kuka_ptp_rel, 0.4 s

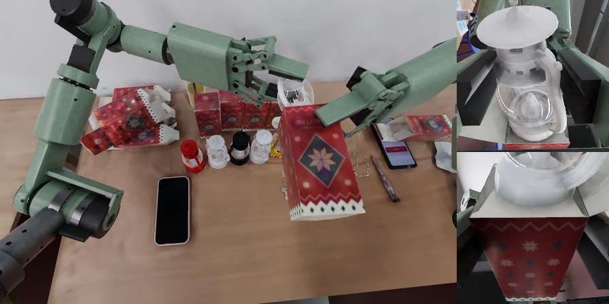R joints 136 -93 -77 -79 94 107 31, 342 -15 314, -39 92 -11, 5 -9 -99, 56. L joints 36 94 -87 -65 -104 89 -22, 425 0 310, -42 -91 4, -5 6 100, 41. Camera 201 106 551, 43 -2 -90, -3 -100 0

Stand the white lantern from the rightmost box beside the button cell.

R: PTP_REL {A1 2.19, A2 4.78, A3 -3.20, A4 -5.09, A5 -4.27, A6 -0.34, A7 -26.05}
R: GRIP(45.9)
L: PTP_REL {A1 -6.84, A2 -4.14, A3 3.16, A4 -10.63, A5 9.16, A6 -0.50, A7 11.83}
L: GRIP(36.4)
